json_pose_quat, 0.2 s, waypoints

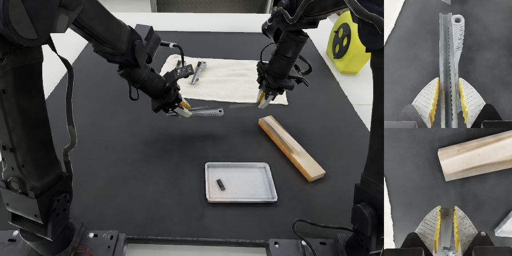R 378 -145 80, -5 24 -97, -98 -19 0, 13. L 339 57 79, 12 -66 -74, -98 -18 0, 22. Camera -185 19 509, 73 3 -69, 4 -100 0
{"right": {"position": [0.378, -0.145, 0.080], "rotation": [0.078, -0.767, 0.630, 0.094], "gripper": 0.013}, "left": {"position": [0.339, 0.057, 0.079], "rotation": [0.228, 0.717, -0.599, 0.275], "gripper": 0.022}}

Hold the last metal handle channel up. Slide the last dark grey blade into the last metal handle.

{"right": {"position": [0.380, -0.141, 0.080], "rotation": [0.080, -0.769, 0.627, 0.091], "gripper": 0.007}, "left": {"position": [0.341, 0.057, 0.080], "rotation": [0.226, 0.716, -0.599, 0.278], "gripper": 0.000}}
